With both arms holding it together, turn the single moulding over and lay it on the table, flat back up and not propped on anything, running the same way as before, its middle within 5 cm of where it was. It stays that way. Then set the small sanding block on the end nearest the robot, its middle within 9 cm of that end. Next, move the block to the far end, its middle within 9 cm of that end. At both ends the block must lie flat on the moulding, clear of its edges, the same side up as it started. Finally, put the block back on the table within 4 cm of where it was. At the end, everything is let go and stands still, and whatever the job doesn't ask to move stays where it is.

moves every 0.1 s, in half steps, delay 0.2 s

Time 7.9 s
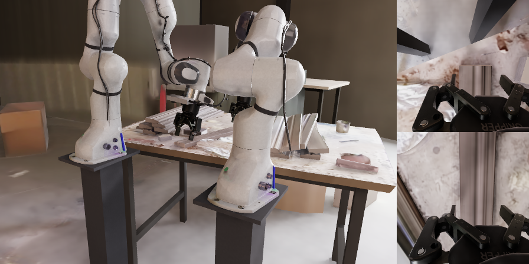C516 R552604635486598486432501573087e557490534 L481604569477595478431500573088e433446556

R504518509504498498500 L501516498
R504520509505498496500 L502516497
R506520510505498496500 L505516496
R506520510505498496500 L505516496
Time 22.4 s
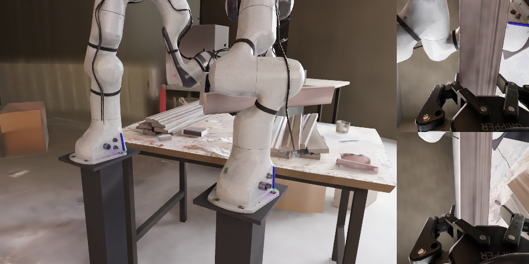C516 R593548553523531408487595529088e547468521 L539550515537513408495599512074e440449556

R503488483551506527500
R500492479551504529500
R497494480551504529500
R497494480551504529500
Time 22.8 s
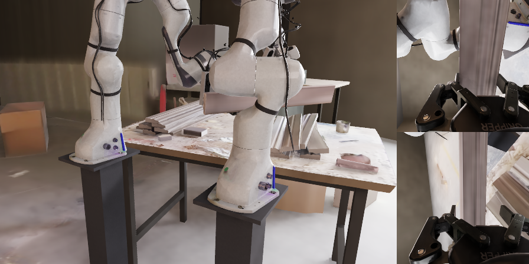C516 R595544554516557419477582553088e549457508 L539550515537513408495599512074e440449556

R497494480549504528500
R500494479550502526500
R502494480550502526500
R502494480551502527500
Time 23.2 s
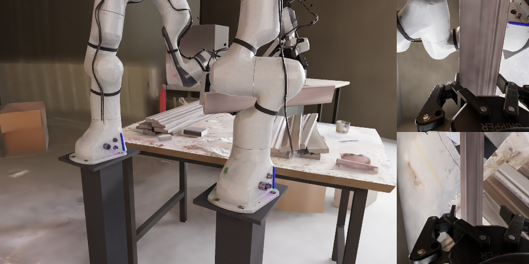C516 R595543552506577437468562572088e548448493 L539550515537513408495599512074e440449556

R504494481551502529500
R504494481551502529500
R505494482551502529500
R506496485551502527500
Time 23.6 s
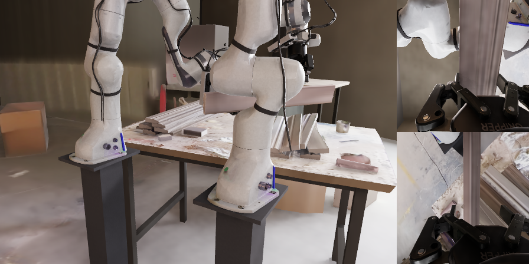C516 R596542550495591458462537584088e546443477 L539550515537513408495599512074e440449556

R506496485551502527500
R506496485551502527500
R506496485551502527500
R508496486551502527500
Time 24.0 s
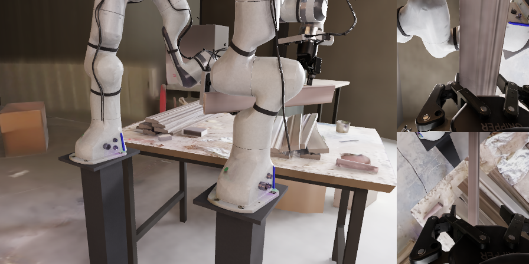C516 R597542547482597482459509591088e543442465 L539550515537513408495599512074e440449556

R510496487551502524500
R510496490551502524500
R510496490551502524500
R511496493552500525500
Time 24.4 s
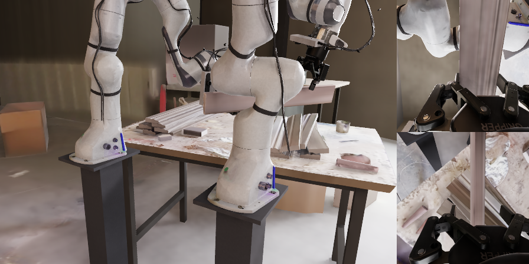C516 R597543545469595506459481589088e542442455 L539550515537513408495599512074e440449556

R514496492552500525500
R516496493552502525500
R516496495552502522500
R516498495552502522500
